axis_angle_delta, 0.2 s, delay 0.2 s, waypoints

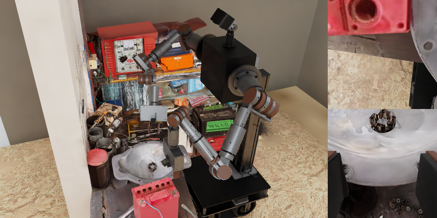R 441 130 243, 19 45 -87, 92 -38 0, 40. L 454 452 259, 0 1 -100, 0 -100 -1, 72. Camera 871 1475 1358, -28 -78 -56, -94 34 0

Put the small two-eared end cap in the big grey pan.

right position: -0.6 -2.0 1.2; rotation: -0.61 -0.75 -0.25 0.6; gripper: 3.8
left position: 0.0 0.0 0.0; rotation: -0.33 0.20 0.92 0.1
